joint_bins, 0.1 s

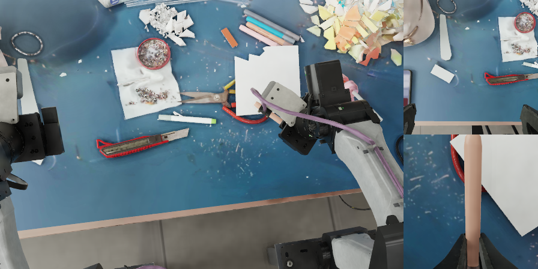R joints 3 81 45 -41 -13 -44, 267 -179 80, 23 24 -94, 74 -67 0, 9. L joints 12 75 91 -79 6 11, 277 269 308, 46 -2 -89, -2 -100 1, 90. Camera 61 23 1056, 21 -3 -98, -14 -99 0

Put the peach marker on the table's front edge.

152 127 128 123 132 126 0 128 128 128 128 128 128 255
